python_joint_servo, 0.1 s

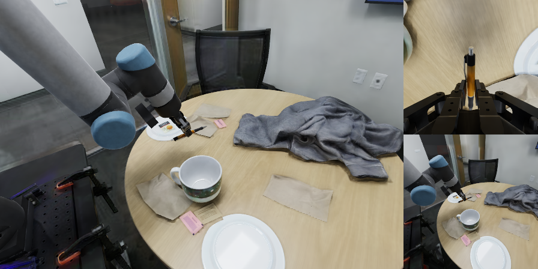R joints -187 -64 133 -180 -86 171, 520 84 106, 36 2 -93, -4 100 1, 13. Camera 316 -423 524, 35 69 -63, 86 -51 -8
arm.servo_j([-3.271, -1.117, 2.329, -3.150, -1.504, 2.982])
arm.gripper.move(0.013)

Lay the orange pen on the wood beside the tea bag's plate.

arm.servo_j([-3.174, -1.009, 2.318, -3.246, -1.564, 3.113])
arm.gripper.move(0.000)
